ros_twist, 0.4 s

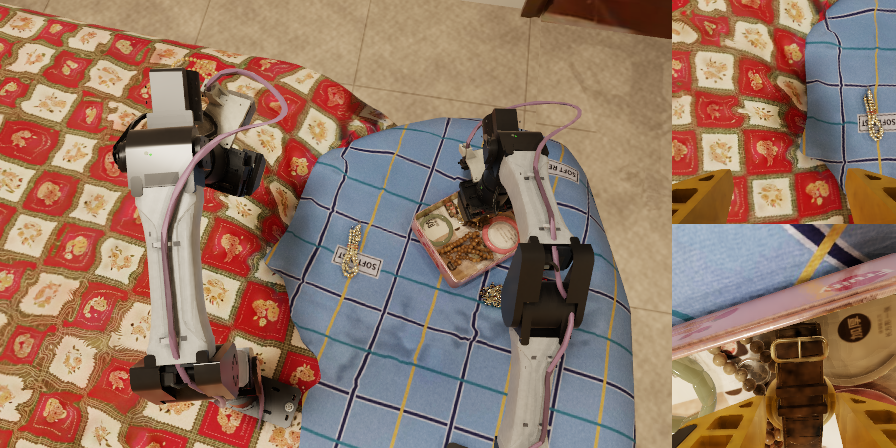R 457 -81 46, 2 1 -100, 55 -83 0, 36. L 271 311 322, 48 -2 -88, -2 -100 1, 58. Camera -68 33 1070, 37 13 -92, 32 -95 0

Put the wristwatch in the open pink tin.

right_twist: {linear: {x: 0.000, y: 0.002, z: -0.016}, angular: {x: 0.01, y: -0.01, z: 0.00}}
right_gripper: {position: 0.049}
left_twist: {linear: {x: 0.000, y: 0.000, z: 0.000}, angular: {x: 0.00, y: 0.00, z: 0.00}}
left_gripper: {position: 0.058}
